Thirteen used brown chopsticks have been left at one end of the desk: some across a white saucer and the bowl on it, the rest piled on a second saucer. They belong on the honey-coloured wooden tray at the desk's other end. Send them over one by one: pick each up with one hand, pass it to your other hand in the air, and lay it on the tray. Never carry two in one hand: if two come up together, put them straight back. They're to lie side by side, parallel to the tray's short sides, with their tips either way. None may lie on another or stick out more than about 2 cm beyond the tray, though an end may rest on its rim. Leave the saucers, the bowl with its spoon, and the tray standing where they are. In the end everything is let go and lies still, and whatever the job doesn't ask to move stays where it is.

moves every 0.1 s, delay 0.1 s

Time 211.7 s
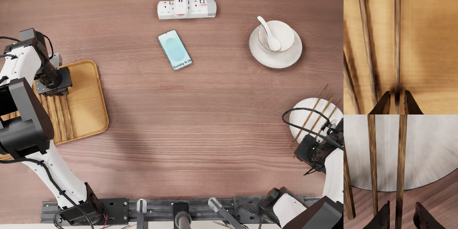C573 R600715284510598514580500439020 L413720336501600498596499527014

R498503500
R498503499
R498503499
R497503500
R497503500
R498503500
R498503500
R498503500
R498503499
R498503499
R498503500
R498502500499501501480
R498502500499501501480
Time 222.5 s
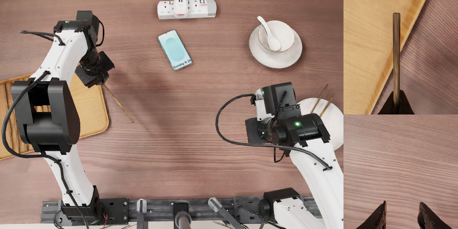C573 R561696298496596528600502506027 L443711340501600492582504557004

R538512478500529498500 L463487502505519500497
R538513476500529498500 L462487502505519500497
R538513475500529498500 L462488503505518500497
R539513475500528498500 L463489504505518500497
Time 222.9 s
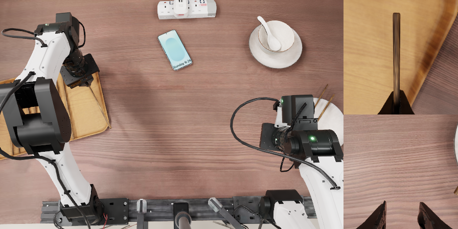C573 R573697293506595531597503474027 L431712339502600493590501543004

R540513474500528497500 L464493505505517501497
R540514473499526497500 L465497507505516501497
R528513478498518498500 L475497508505512501497
R524517480498514498505 L480504507504510501497
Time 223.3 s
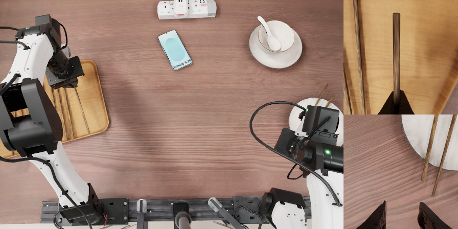C573 R584698288515594531587503450028 L422712339502600495594500533004

R521521482498512499505 L484508507503508501497
R521522483498511499500 L485511505502506501497
R514518487498507499500 L487510501501504500497
R508519490498503499500 L490510500501503500497
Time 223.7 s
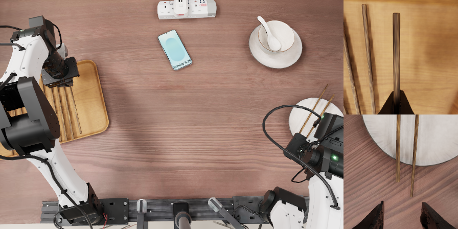C573 R590701285519594528580501441031 L419715341501600498596499529004

R504520493 L494510498
R503521493 L495511498
R502520493 L495510497
R502520492 L495509498
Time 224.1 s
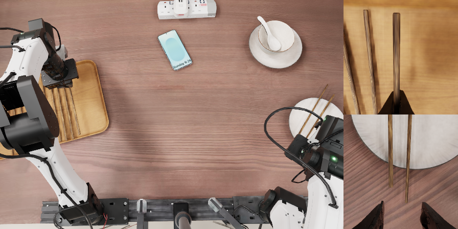C573 R591704285521593529580501440031 L419718341501600498596499528004

R502520492 L495508498
R502520492 L495508498
R501518492 L495507498
R499515492 L495505498
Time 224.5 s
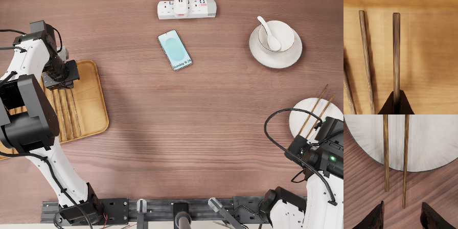C573 R592707285521594528580500440031 L419719341501600498596499528004

R499513493 L495503498
R499512493 L495502498
R499512493 L495502498
R499512493 L495502498
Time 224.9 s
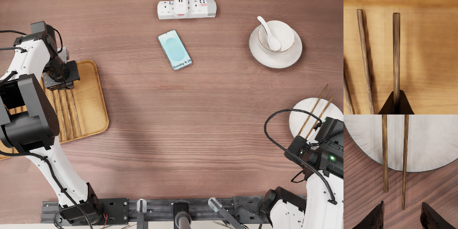C573 R592707285521594528580500440031 L419720341501600498596499528004

R499511493 L495502498
R499511492 L496501499
R499511492 L496500499
R499511493 L497500500
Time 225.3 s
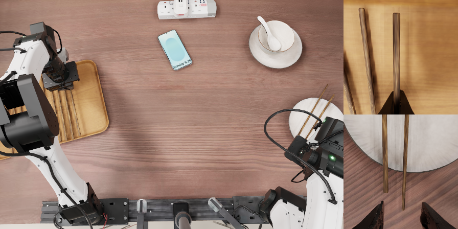C573 R592707285521594528580500440031 L418720341501600498596499527004

R499511493 L497500500
R499511492 L497500500
R499511493 L497500500
R499511493 L497500500
R499511492 L497500500
R499511492 L497500500
R499511492 L497500500
R499511493 L498500500
R499511493
R499508494
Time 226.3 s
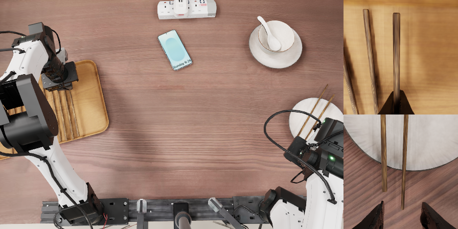C573 R592708284520594527580500440031 L417720341501600498596499527004

R500506496
R500506496
R500506496
R500506496
R500506496
R500504497
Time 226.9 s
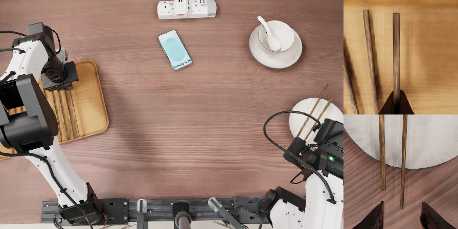C573 R592709284520594527580500440031 L417720341501600498596499527004

R500502498
hold
hold
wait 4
R500504501 L500500500500500500514
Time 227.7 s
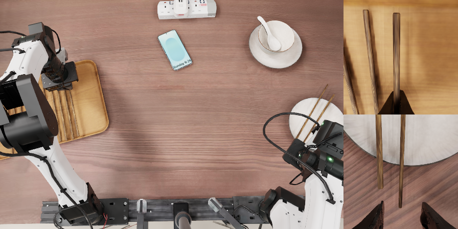C573 R592710283520594526580500440031 L417720341501600498596499527005

R500508502 L500500500500500500511
R500510501500501500500 L500500500500500500507
R499510500
R498510500
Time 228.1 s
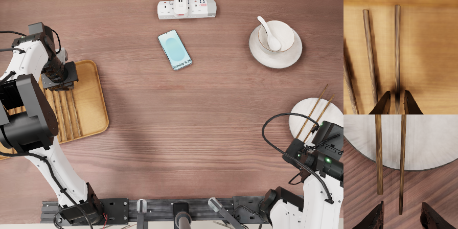C573 R593712284521594528580500440031 L417720341501600498596499527014

R498510500
R499510500
R499508500
R498506500
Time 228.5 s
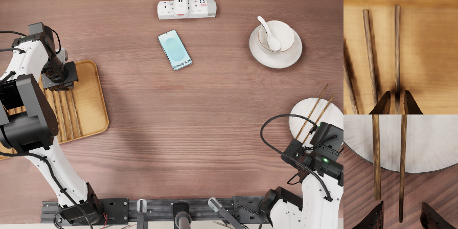C573 R593715284521594528580500440031 L417720341501600498596499527014

R498505500
R498504500
R498503499
R499502499
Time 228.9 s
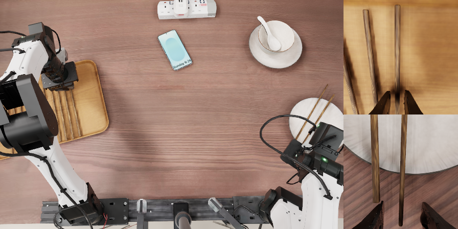C573 R593716284521594528580500440031 L417720341501600498596499527014

R499502499
R498502500
R498502500
R498502500
R498502500
R498501500
R499501499
hold
R498501500
R498501500
R498501500499501501468
R499501500499501501468
R499501500499501501489
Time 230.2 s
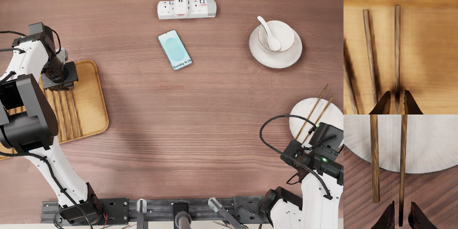C573 R593716284521594528580500440003 L417720341501600498596499527014

R498501500
R498501500
R498501500
R501485505502501500497 L498484506503500501500
R503469511505500498497 L496468513506500502500
R496459516505495497497 L499459514506500502500
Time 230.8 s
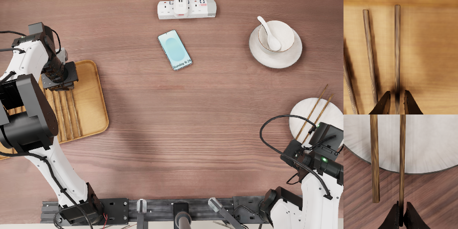C573 R592715284520594526580500440003 L418720340502600497596499527014

R490454520505491497497 L501452516508499503500
R479461523504485498497 L509452515508497503504
R472470524504483498497 L516451513508494502500
R467477524503480497497 L525453514508491503507
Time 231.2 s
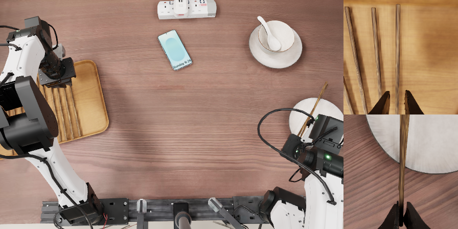C573 R584704290515593533591501457003 L420712341502600497596499529018

R466480523502480497497 L529457513508489502505
R468481522502480497497 L531461512508487502508
R469482521501480498497 L530463511508486502506
R470484520501479498497 L531464510507485502509
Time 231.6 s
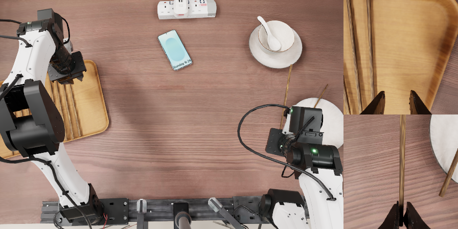C573 R574702294508593536598500478003 L429707342501600497593500536027

R469484521501478498497 L532465509507484502506
R467485521501476498497 L532466508507483502509
R465484522502474499497 L531466507507483502506
R464485522503474500497 L531466507507483502509
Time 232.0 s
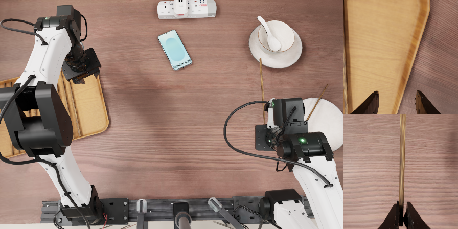C573 R564701298502594533600497502003 L440704341501600495588501547038

R463486522502473500497 L531466508507482502507
R462486522502473501497 L531466507507482502510
R461487522502472501497 L531467507507482501507
R459488521502472502497 L531468506507482501509
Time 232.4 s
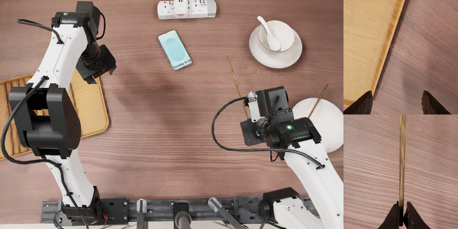C573 R554701303493595531596498529003 L451701341501600495581503559051

R458489521502471502497 L532469506506482501506
R457490521502471502497 L533470505506482501509
R456491521502471502497 L533472505506482501506
R454492521502471502497 L533476504505483501509
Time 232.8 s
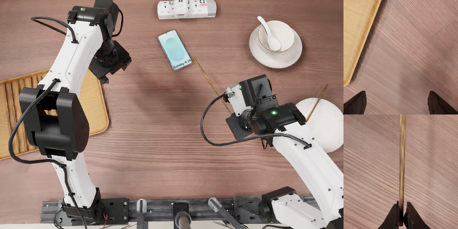C573 R544701307484595526584499554003 L461696340500600496572503570062

R452492521502471503497 L533478504504483501506
R451492521502472503497 L534484503503484500508
R450492521502472503497 L535491501502485500505
R450492521502475503497 L534501498500485501507
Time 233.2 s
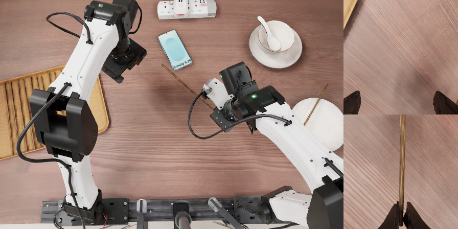C573 R530702314477595518564501577003 L473692340500600497561502579074

R453493519502478503497 L532506497500486500505
R465493513502484503497 L523504498501489500500
R477492508502490503497 L518506498501491500500
R485491506502494503497 L516510497501493500500
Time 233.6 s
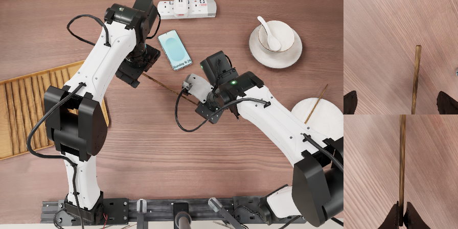C573 R523703316473595515553501585003 L480695339500600498554502584077

R487491505502496503497 L516513494500495501500
R487492505501497502497 L513511493499496501500
R488492505501497502497 L511509495499497501480
R488492505501497502497 L508509496500497501480
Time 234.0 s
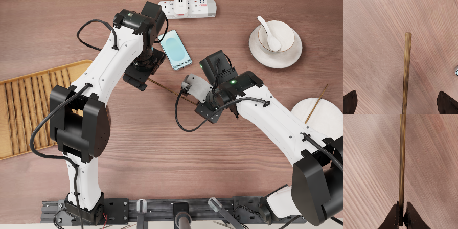C573 R522702317473595515552501585003 L483698338500600498551502586063

R488493504501497502497 L508509496499498501490
R489493504501498502497 L508509495
R489493504501498502497 L509508496
R489493504501498502497 L509509496
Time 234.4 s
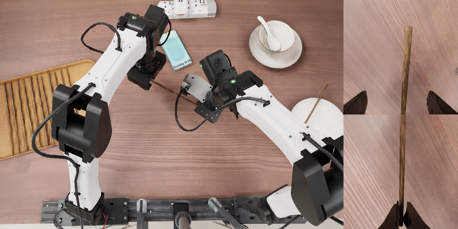C573 R522702317473595515552501585003 L485700337500600498551502586058

R489493504 L507507496
R489493504501498502497 L505505496
R490495503 L504503497
R494497501 L504502497
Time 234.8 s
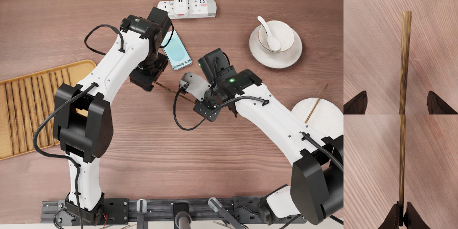C573 R520701318471594516551501586003 L485701337500600497551503586058

R497499499 L504502498
L504502498
L504502498
L504502498
L504502498
L504502498
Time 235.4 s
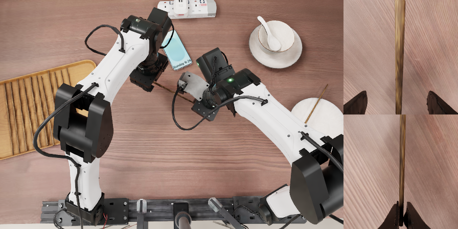C573 R519701318471594516550501587003 L486701336500600497551503586058

L502501499
hold
hold
hold
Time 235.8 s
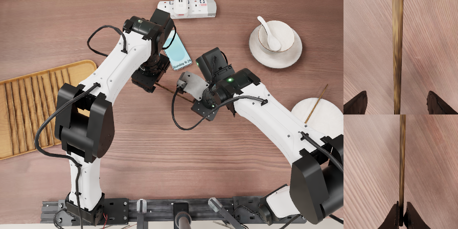C573 R519700318471594516550501587003 L487702336500600497550503586058

L499502500
L499503500
L499504500
L499503500
L499502500500500500460
L499502500500500500460
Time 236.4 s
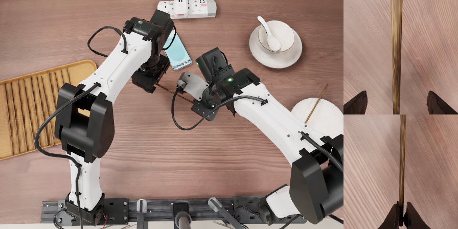C573 R519700318471594516550501587003 L487703336500600497550503586037

L499501500500500500463
L499501500500500500481
hold
hold
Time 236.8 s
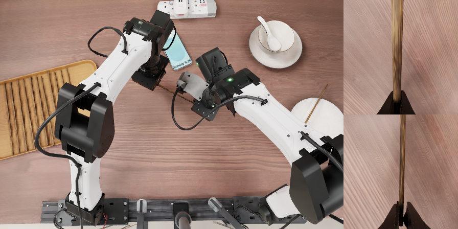C573 R519701318471594516550501587003 L487703336500600497550503586005

hold
R500499500500500500521
R501499500500500500521
R503493499500500500515 L496499502
R506488497 L492499504
R517485495501504501500 L485499508
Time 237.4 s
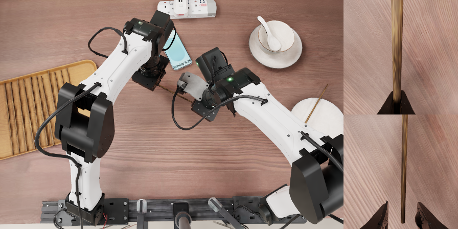C573 R520700316472595513550503587023 L486703336500600497550503586005

R527483493503508501500 L480499511
R536486489503515501500 L472500512501503500496
R544496484501521500500 L470499512501506500496
R546507481499525499500 L469500509501510500496
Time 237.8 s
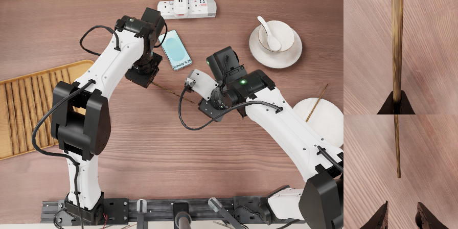C573 R526694315470593520558501581023 L479704339500600497549503587005

R546511481498527498500 L468499507500513500496
R544510484499528497500 L467499503501515500496
R543508486499528497500 L467498502501516500496
R543509487500529497500 L467496499502518500496
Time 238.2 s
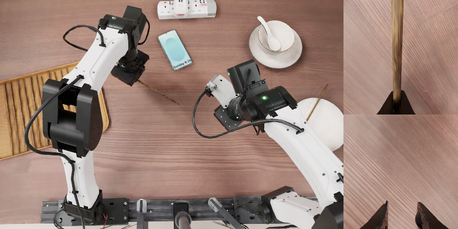C573 R539695309476594526579503562023 L468708340500600493559506581005

R542510486499529497500 L467491501504518499496
R542511484499529497500 L467488501504519499496
R541511484499529497500 L467484502505519499496
R541511483498529497500 L468484503506520499496
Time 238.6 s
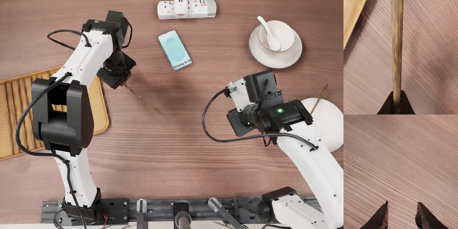C573 R547695307483594531591503542023 L459710339500600492568506573005

R541511484498529497500 L468485502506521499496
R541512483498529497500 L467486501505521499496
R540512482498529497500 L467486501505521500496
R540512482498529497500 L467487502505520500496
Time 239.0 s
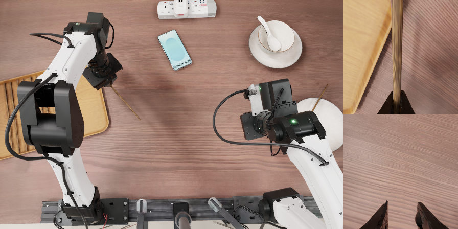C573 R558696303492594534599503512023 L448711339501600492581504559005

R541512482498529497500 L467486502505520500496
R541512481498529497500 L466486502506520500496
R541512480498528497500 L466487501506519500496
R541512479498528497500 L467487501505519500496
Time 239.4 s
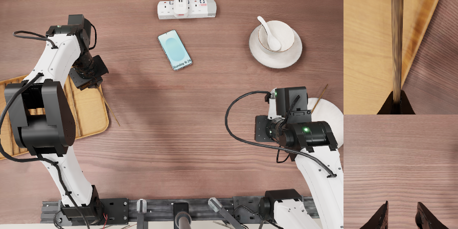C573 R569697300502594534599504485023 L437713338501600493589502546005

R542513478498528497500 L467487501505518500496
R543514477497527497500 L468491502505517501496
R543515476497527497500 L469495502505516501496
R531514480497519497500 L479495501504513501496
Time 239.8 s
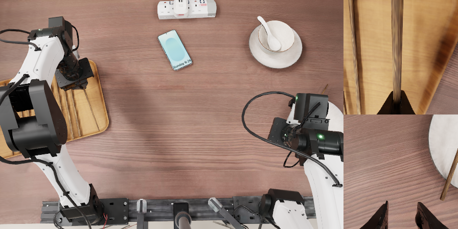C573 R581698296511594533591504458023 L428713338502600495594500535005

R526517482497515497500 L485500500503510501496
R525519484497513497500 L489504501503507501496
R525521484497513497500 L489507500502505501496
R520518486497509497500 L490505499501504501496
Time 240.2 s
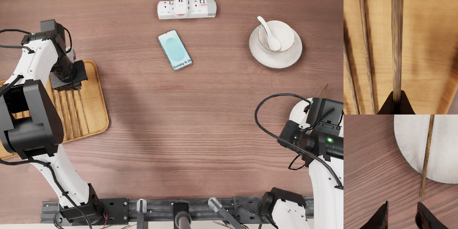C573 R586700294515594531585504448023 L426716338501600497596500529005

R514520488497506497500 L492505499500503500496
R511521490497503497500 L495506500
R509522490496502498500 L495507500
R508520490496502498500 L496507499
